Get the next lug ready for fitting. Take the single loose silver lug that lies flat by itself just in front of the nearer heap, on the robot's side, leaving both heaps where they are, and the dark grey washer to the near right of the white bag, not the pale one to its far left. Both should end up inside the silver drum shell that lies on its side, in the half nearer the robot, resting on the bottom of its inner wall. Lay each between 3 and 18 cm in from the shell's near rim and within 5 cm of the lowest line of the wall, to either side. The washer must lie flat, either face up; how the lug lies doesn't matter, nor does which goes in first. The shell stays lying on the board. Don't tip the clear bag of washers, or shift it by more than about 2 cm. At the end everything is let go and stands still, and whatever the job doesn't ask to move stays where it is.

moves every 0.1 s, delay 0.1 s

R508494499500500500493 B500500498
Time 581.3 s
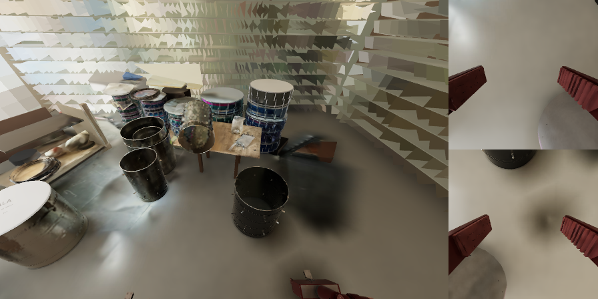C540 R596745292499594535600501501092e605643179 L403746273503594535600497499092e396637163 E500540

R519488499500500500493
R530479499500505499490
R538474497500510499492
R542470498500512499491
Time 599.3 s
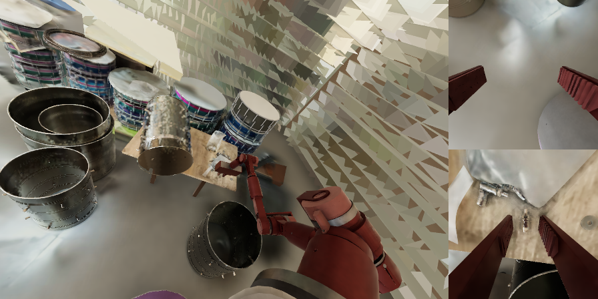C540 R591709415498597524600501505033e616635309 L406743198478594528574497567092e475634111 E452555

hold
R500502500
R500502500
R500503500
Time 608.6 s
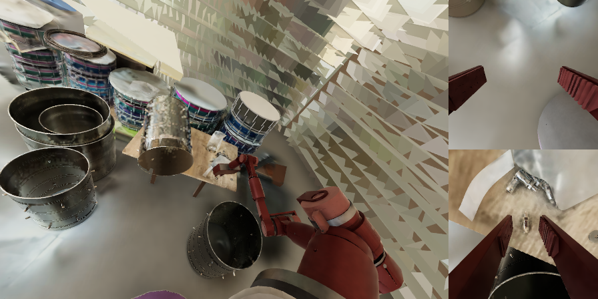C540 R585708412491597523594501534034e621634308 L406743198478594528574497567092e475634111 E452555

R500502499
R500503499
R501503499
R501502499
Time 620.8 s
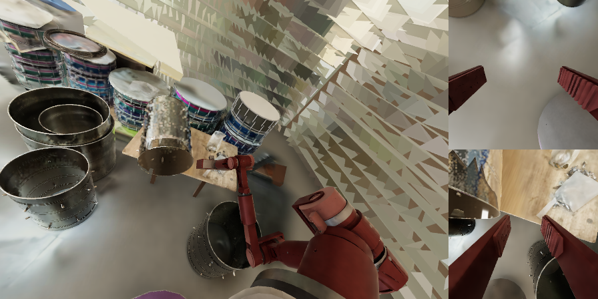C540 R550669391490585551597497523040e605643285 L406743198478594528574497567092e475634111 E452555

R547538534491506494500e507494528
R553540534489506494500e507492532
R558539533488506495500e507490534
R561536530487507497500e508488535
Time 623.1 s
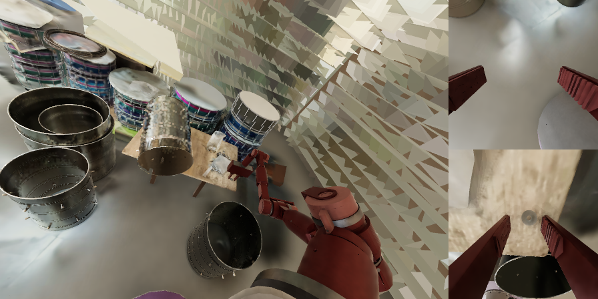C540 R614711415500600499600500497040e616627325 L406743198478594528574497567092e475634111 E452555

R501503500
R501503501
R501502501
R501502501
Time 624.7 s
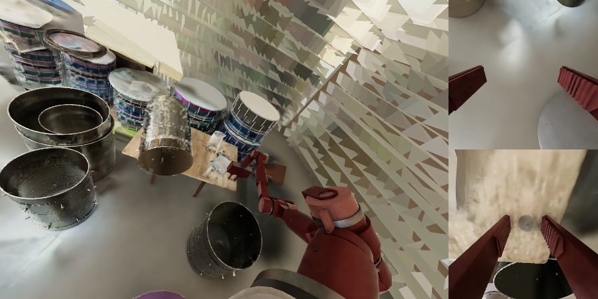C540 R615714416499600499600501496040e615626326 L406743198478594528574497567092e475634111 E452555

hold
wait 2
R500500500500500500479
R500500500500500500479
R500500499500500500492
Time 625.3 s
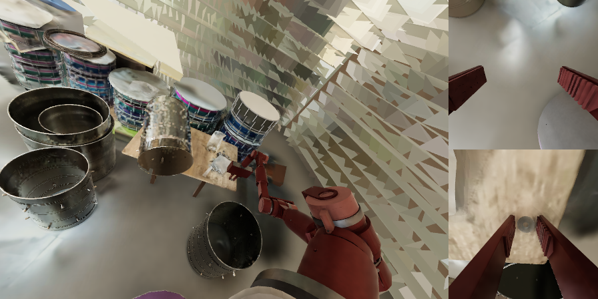C540 R616714416500600500600500496025e615626326 L406743198478594528574497567092e475634111 E452555

hold
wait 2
R499495497
R498489494
R496484487501499500500
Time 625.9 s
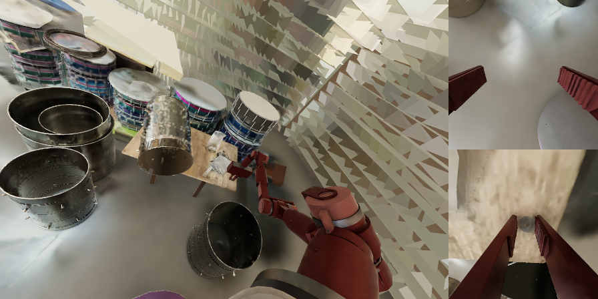C540 R615713415500600500600500497022e616627324 L406743198478594528574497567092e475634111 E452555

R495482481502499500500
R495482476503498500500
R494482475503498500500
R494483474503498500500
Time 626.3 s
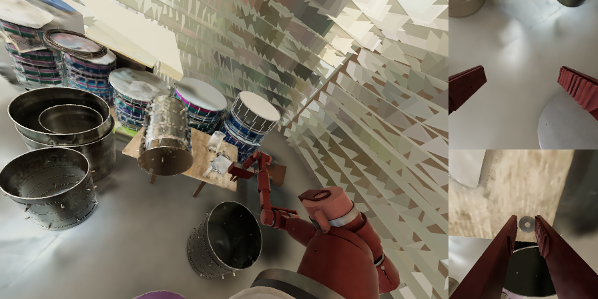C540 R613705408500600504600500499022e619631314 L406743198478594528574497567092e475634111 E452555

R494483474503498500500
R494483473502498500500
R493483473503498500500
R493484473503498500500
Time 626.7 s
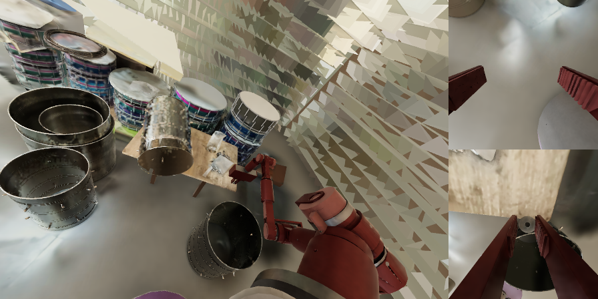C540 R610697397499600508600501502022e623635302 L406743198478594528574497567092e475634111 E452555

R494484472503498500500
R495486476503498500500
R495488479502498500500
R497494489
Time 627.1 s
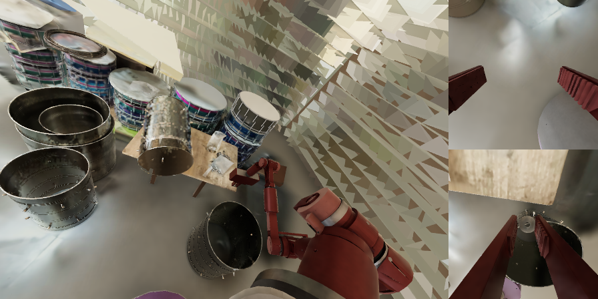C540 R607690387499599513600501505022e626636291 L406743198478594528574497567092e475634111 E452555

R500499497
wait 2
R497501500e499501499
R486503500501500499500e496502500
R472506501e493503502
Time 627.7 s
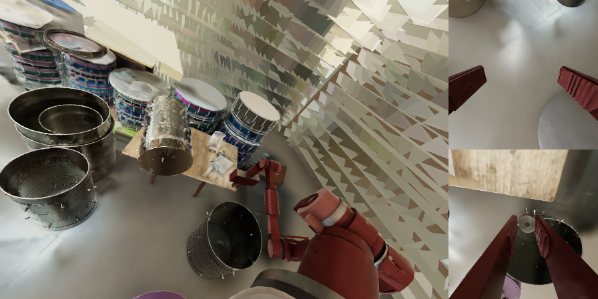C540 R606689385499599513600500505022e626637289 L406743198478594528574497567092e475634111 E452555

R458509501502498499500e489504504
R446511500503498498500e486505505
R436511499504498498500e483506507
R428509497506496499500e481506508
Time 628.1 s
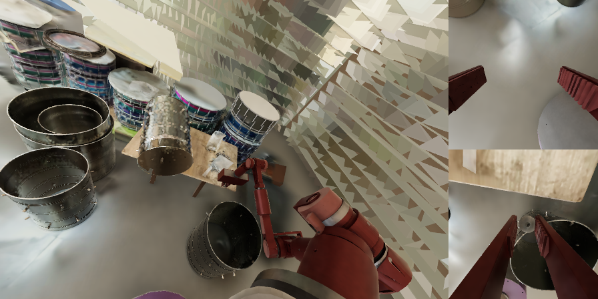C540 R587694384501599516600498506022e621638290 L406743198478594528574497567092e475634111 E452555

R423507494507496499500e480506508
R420506491508496499500e479505511
R418503489509495500500e479505512
R419501486510494501500e479504512
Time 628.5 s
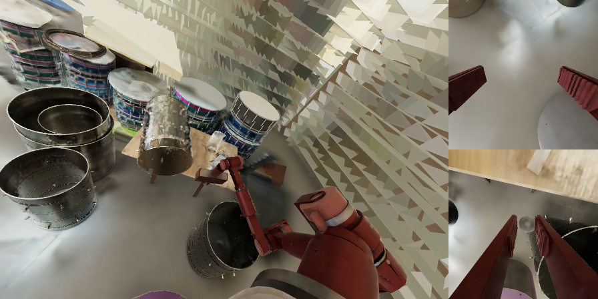C540 R555697381501596527599496510022e613641294 L406743198478594528574497567092e475634111 E452555

R423499483510494502500e480503512
R428497481510494503500e482502512
R434496480510494503500e483501512
R442496480509494504500e485501511
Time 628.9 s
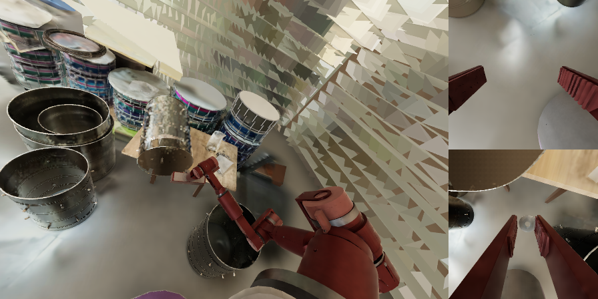C540 R523697373496591541598497517022e605642299 L406743198478594528574497567092e475634111 E452555

R452496481508495504500e488500510
R462496483507496503500e490500509
R473497488505497502500e492500507
R484498493503498501500e495500504
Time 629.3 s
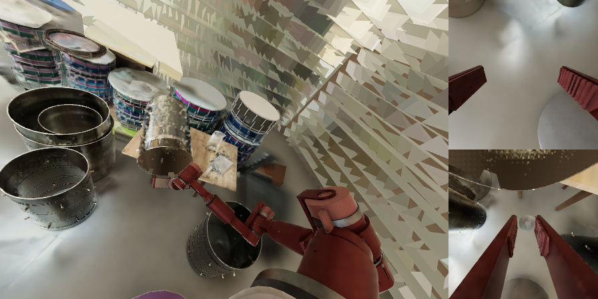C540 R505695366489586550597499523022e601642303 L406743198478594528574497567092e475634111 E452555

R494499498e498500501
hold
hold
hold
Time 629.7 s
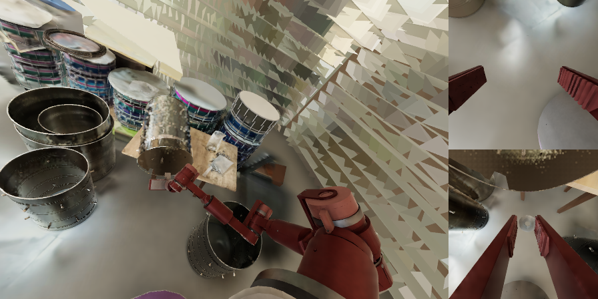C540 R502695365487585551597500525022e599642304 L406743198478594528574497567092e475634111 E452555

hold
R498501505
R496502511
R496503513
R496503514
R497501509
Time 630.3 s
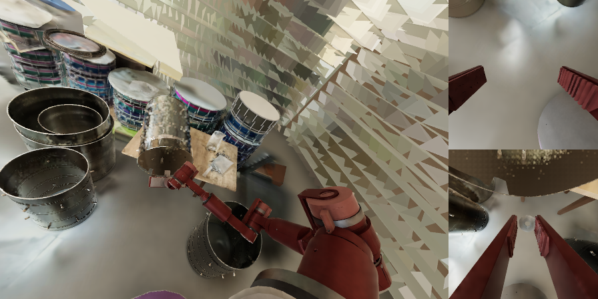C540 R501696369487585552597500525022e598641305 L406743198478594528574497567092e475634111 E452555

R497501509e494502494
R497503512e493502493
R496503513501500501500
R496503513
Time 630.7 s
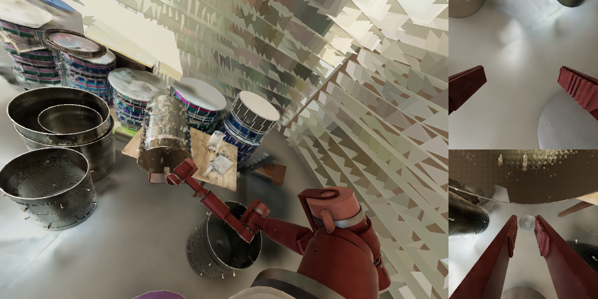C540 R499696374487585552597500525022e595642305 L406743198478594528574497567092e475634111 E452555

R496503513
R496503514501500501500
R496503514e492501496
R498502508e492503492
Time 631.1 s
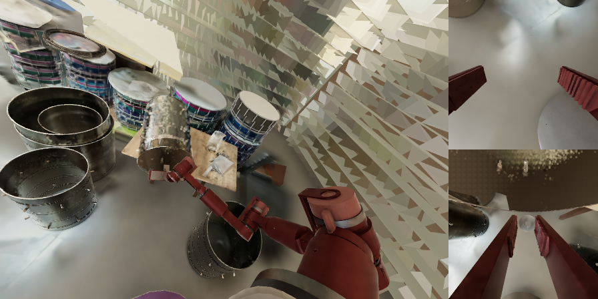C540 R497698379486584553597501525022e593641306 L406743198478594528574497567092e475634111 E452555

R497502506501500500500
R497504510
R496504513
R495503514501500501500
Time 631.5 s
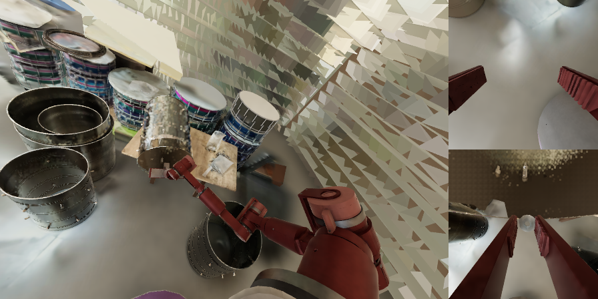C540 R496699384486583554597500525022e590642305 L406743198478594528574497567092e475634111 E452555

R496503513e491501496
R497504513502500500500e489501494
R496505512
R497503507
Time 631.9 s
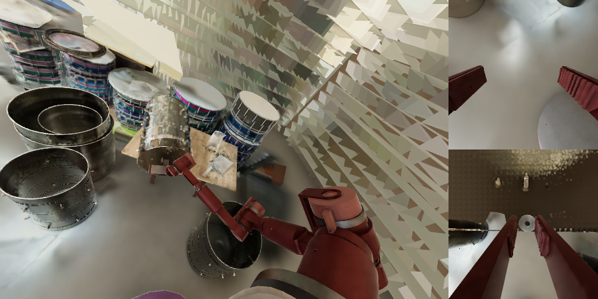C540 R494700389485582556597501525022e587641305 L406743198478594528574497567092e475634111 E452555

R497502508
R497504511501500501500
R497504511e491501495
R497504510e489501493
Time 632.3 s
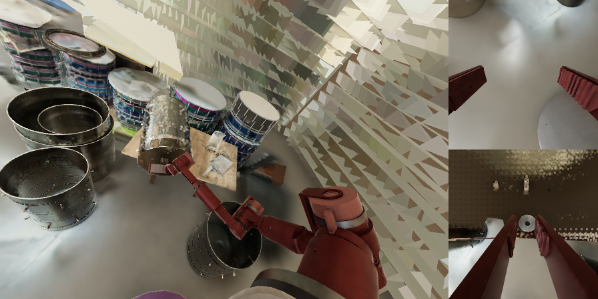C540 R493702393485581557597501525022e585641306 L406743198478594528574497567092e475634111 E452555

R497504507501501500500
R498504508
R498503507
R498502506
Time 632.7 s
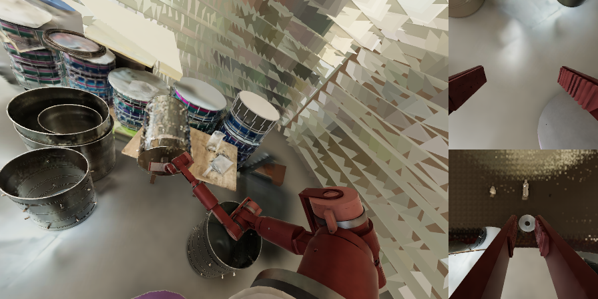C540 R492704397485581557597500524022e582641305 L406743198478594528574497567092e475634111 E452555

R498502506501500501500e494501495
R498502505e493501493
R498502503
R499503503
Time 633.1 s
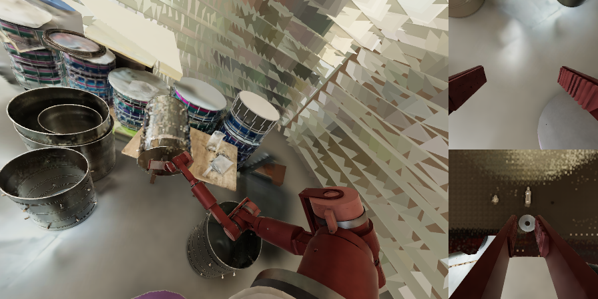C540 R491704400484579559597502525022e579641305 L406743198478594528574497567092e475634111 E452555

R500503504501500500500
R499503503
R499502503e494501493
R500502503e493501492
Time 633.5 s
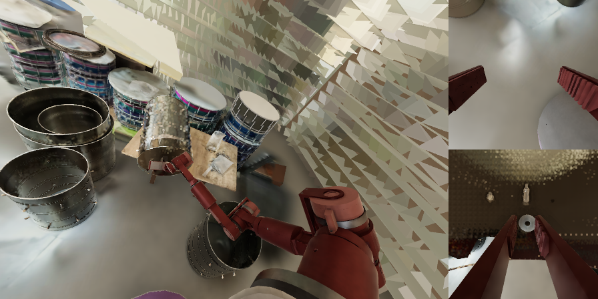C540 R491705401484579559597501525022e579641304 L406743198478594528574497567092e475634111 E452555

R499502501
R499502500501499500500
R500502501
R500502502
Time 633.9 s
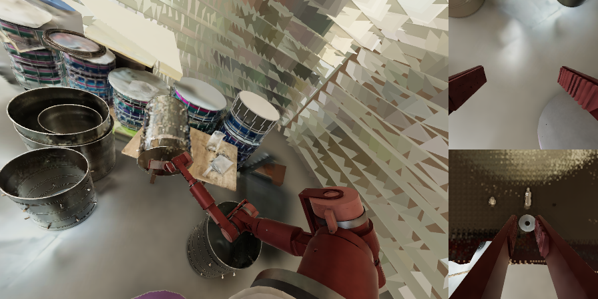C540 R490705402484579560597501525022e577641303 L406743198478594528574497567092e475634111 E452555

R500502502e494500495
R500502502e493501493
R499502501
R500502501
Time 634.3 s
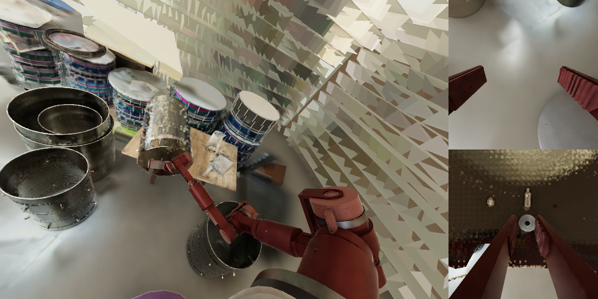C540 R490706403484578560597501525022e575641302 L406743198478594528574497567092e475634111 E452555

R500502502501500500500
R499501502
R499501502
Re495500494
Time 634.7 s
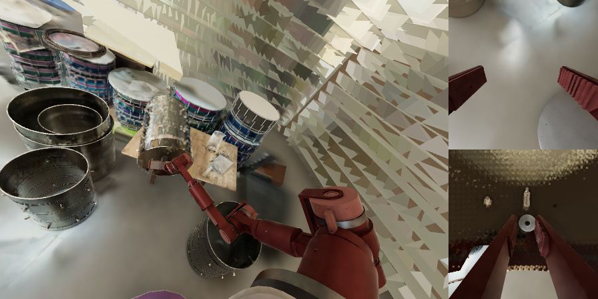C540 R491707403484578560597501525022e575641301 L406743198478594528574497567092e475634111 E452555

Re495501494
hold
hold
hold
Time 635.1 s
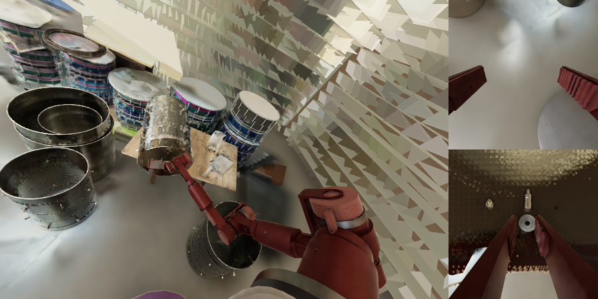C540 R490707404484578561597501525022e573641300 L406743198478594528574497567092e475634111 E452555

hold
R501503500
R502506500501501500500
R502504500501501500507
R501501500500500500507
R500499500500500500505
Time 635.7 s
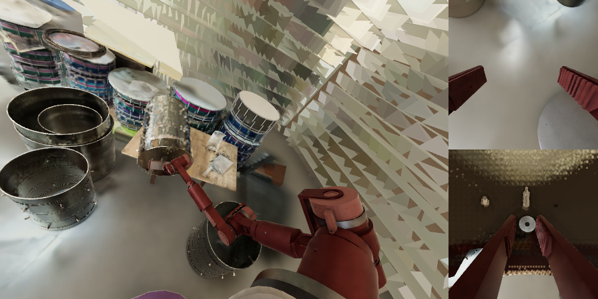C540 R490708404484577561597501524027e573641300 L406743198478594528574497567092e475634111 E452555

Re495500494
R501493495e497502490
R502488489
R506479478500500500509
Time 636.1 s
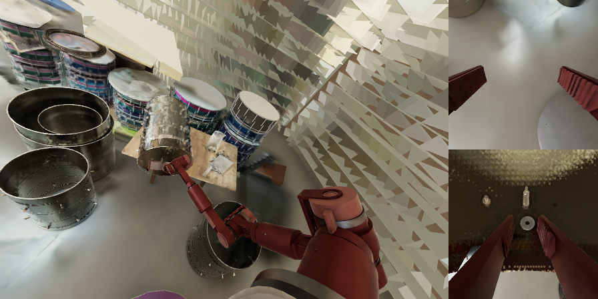C540 R491707402484577561597501524030e574642297 L406743198478594528574497567092e475634111 E452555

R509474467500500500509
R511472460500500500512
R511471457500500500509
R512473458500500499511
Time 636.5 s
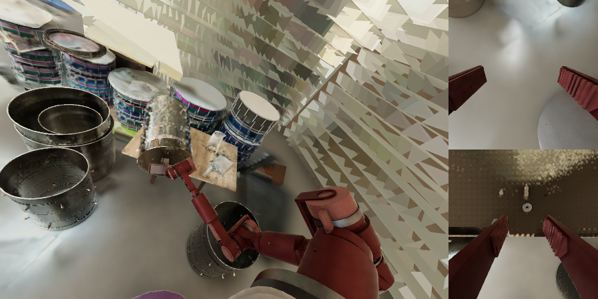C540 R494695388484577561597501524046e579644287 L406743198478594528574497567092e475634111 E452555

R512475460500500499508
R509480468500500500511
R507485476500500500509
R505492488
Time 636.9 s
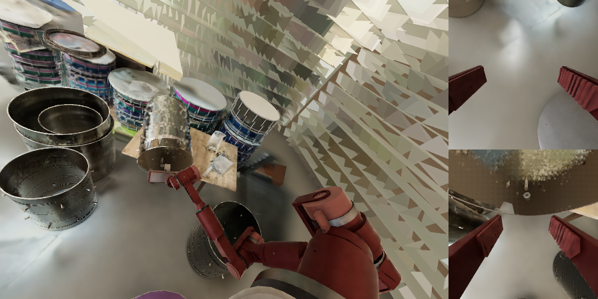C540 R498686373484577561597501524062e584645277 L406743198478594528574497567092e475634111 E452555

R503498498
R502500502
hold
hold
hold
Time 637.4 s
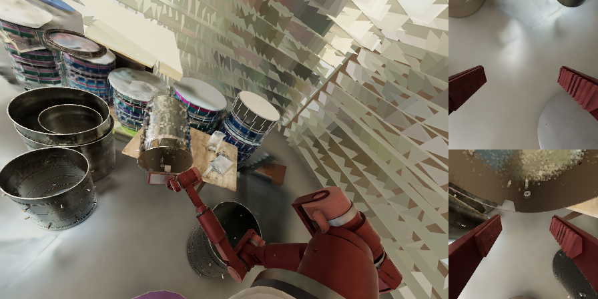C540 R498684371483577561597501525064e585646275 L406743198478594528574497567092e475634111 E452555

hold
hold
hold
hold
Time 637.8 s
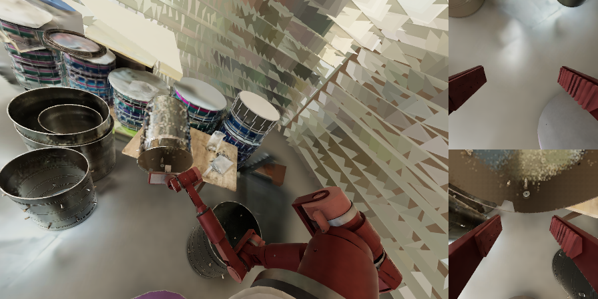C540 R499684371484577561597501524064e585645275 L406743198478594528574497567092e475634111 E452555

hold
hold
hold
hold
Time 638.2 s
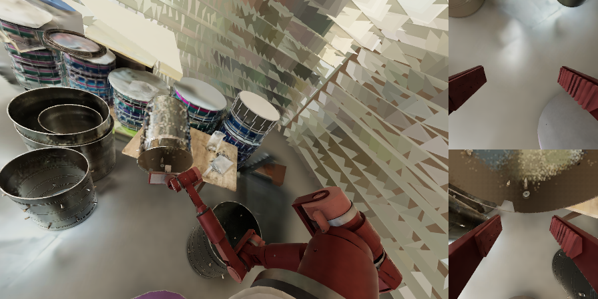C540 R499684371484577561597501524064e585645275 L406743198478594528574497567092e475634111 E452555

hold
hold
hold
hold
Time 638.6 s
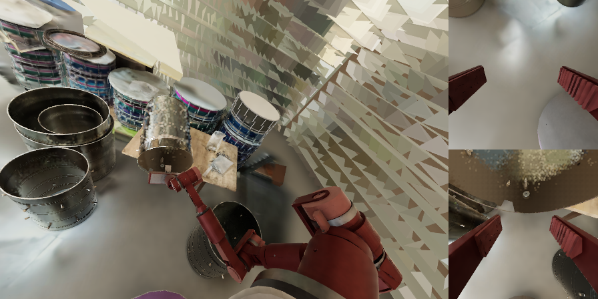C540 R499684371484577561597501524064e585645275 L406743198478594528574497567092e475634111 E452555

done
